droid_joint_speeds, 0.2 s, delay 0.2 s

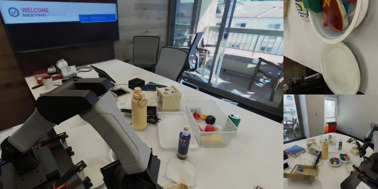R joints -56 139 81 -73 -35 -61, 185 -153 130, 17 77 -62, -6 -62 -78, 27. Camera 55 -509 633, 58 67 -46, 75 -66 -1

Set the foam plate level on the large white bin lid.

[0.06, 0.08, -0.11, 0.14, -0.05, 0.08, 0.62]
